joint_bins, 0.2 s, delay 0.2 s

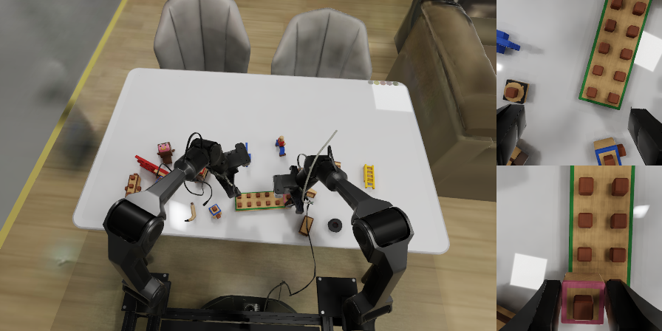R joints 23 107 -74 17 53 -79, 314 -88 61, -4 27 -96, 99 13 0, 30. L joints -25 105 -80 -12 59 46, 336 91 120, 15 -27 -95, -93 -35 -5, 79. Camera -101 13 960, 51 4 -86, 7 -100 0

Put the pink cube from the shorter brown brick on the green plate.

130 132 131 124 126 133 0 128 128 128 128 128 128 212
